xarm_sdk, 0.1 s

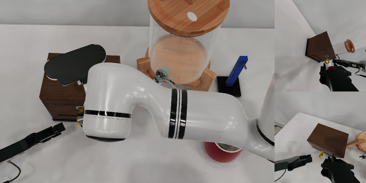R 377 81 124, 35 13 -93, 34 -94 0, 14. L 343 180 107, 52 -80 -29, -11 -40 91, 40. Camera 111 6 768, 44 -2 -90, -4 -100 0
right.set_servo_cartesian([376.6, 81.1, 124.2, -179.8, -22.2, 20.0])
right.set_gripper_position(197)
left.set_servo_cartesian([342.9, 179.6, 106.9, 107.7, -17.3, 27.6])
left.set_gripper_position(551)

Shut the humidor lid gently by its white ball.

right.set_servo_cartesian([375.4, 78.7, 120.6, -179.9, -21.5, 20.1])
right.set_gripper_position(417)
left.set_servo_cartesian([342.7, 179.6, 106.7, 107.6, -17.2, 27.6])
left.set_gripper_position(546)
